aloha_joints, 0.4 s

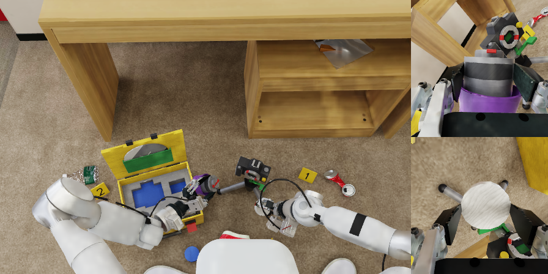R joints 0 30 -69 107 -44 5 -34, 410 -151 210, 32 35 -88, 29 85 44, 62. L joints 155 50 -58 -102 -29 -21 -54, 467 46 314, 67 -69 -27, -65 -37 -66, 60. Camera -8 50 1581, 47 1 -88, 0 -100 -1
[2.700, 0.876, -1.009, -1.775, -0.507, -0.362, -0.934, 0.61, 0.003, 0.526, -1.201, 1.874, -0.760, 0.086, -0.592, 0.63]

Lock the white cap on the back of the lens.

[2.700, 0.876, -1.009, -1.775, -0.507, -0.362, -0.934, 0.38, 0.125, 0.513, -1.181, 1.888, -1.078, 0.368, -0.266, 0.40]
